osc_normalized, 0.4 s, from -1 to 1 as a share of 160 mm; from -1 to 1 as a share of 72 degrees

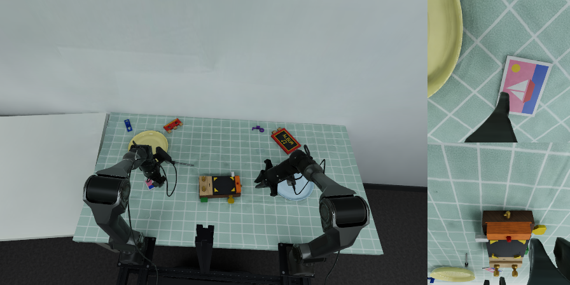R 251 -151 103, -6 49 -87, -99 -11 1, 15. L 269 273 49, 0 -4 -100, -71 -71 3, 70. Camera -141 30 1025, 53 1 -85, 6 -100 3

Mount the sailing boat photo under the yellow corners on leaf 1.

[0.000, 0.000, 0.000, 0.000, 0.000, 0.000, 0.68, -0.004, 0.046, -0.001, 0.010, 0.001, -0.072, -0.39]
